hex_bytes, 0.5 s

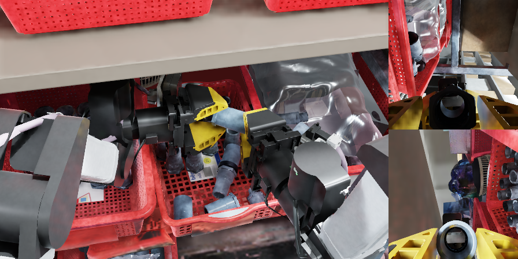R 88 553 505, -37 5 93, -5 100 -7, 33. L 39 554 525, 97 5 22, 4 -100 4, 48. Camera 738, 0 74 67, 100 0 0

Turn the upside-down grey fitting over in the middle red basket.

7A98877F66E573451BCC77C07C35CF95D8C775B7B8
